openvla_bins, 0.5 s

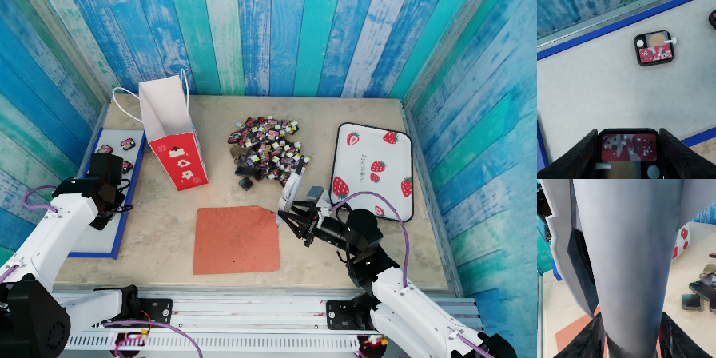R 42 74 694, -87 -39 30, 49 -63 60, 32. L -455 88 770, -56 24 79, 35 -80 49, 40. Camera 839, 2 -47 -88

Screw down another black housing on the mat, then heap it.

128 128 128 128 128 128 0 167 113 129 155 156 183 108
